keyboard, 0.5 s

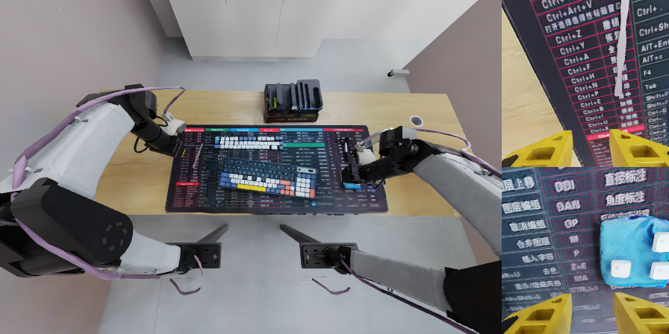R 380 522 103, 0 100 -1, 100 0 -9, 29. L -275 487 196, 0 100 -1, 97 0 -25, 26. Camera 587, 1 96 27, 100 -1 0

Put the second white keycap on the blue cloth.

R> a66 w3 l1
